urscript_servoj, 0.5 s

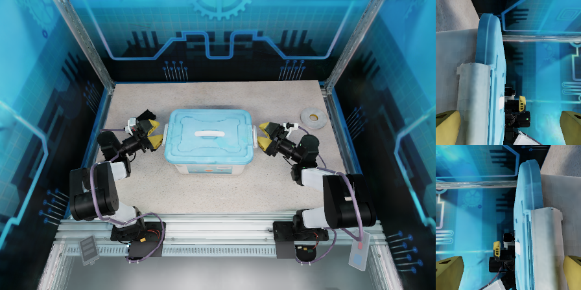R joints 3 80 20 58 -50 89, 322 -157 198, 59 80 -1, -1 -1 -100, 75. L joints 15 85 25 60 71 -91, 330 229 201, 56 -83 -1, 3 0 100, 75. Camera -165 2 959, 50 0 -87, 0 -100 0
servoj([0.0555, 1.3984, 0.3510, 1.0184, -0.8742, 1.5525]) # right
rq_move(48) # right
servoj([0.2673, 1.4922, 0.4333, 1.0458, 1.2459, -1.5839]) # left
rq_move(49) # left

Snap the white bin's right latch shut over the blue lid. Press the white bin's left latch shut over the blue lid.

servoj([0.0969, 1.3807, 0.3734, 0.9871, -0.8348, 1.5585]) # right
servoj([0.2280, 1.4795, 0.4396, 1.0416, 1.2112, -1.5798]) # left
